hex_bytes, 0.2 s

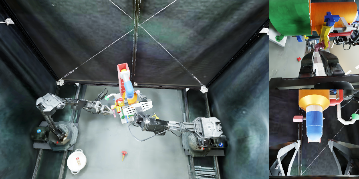R 21 825 370, -26 48 84, -96 0 -29, 61. L -102 1063 345, 96 -3 -29, -2 -100 3, 11. Camera 1226, 4 90 44, 100 -4 0

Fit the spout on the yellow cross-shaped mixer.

8008008008008008000008047F47E88077227F2DB2
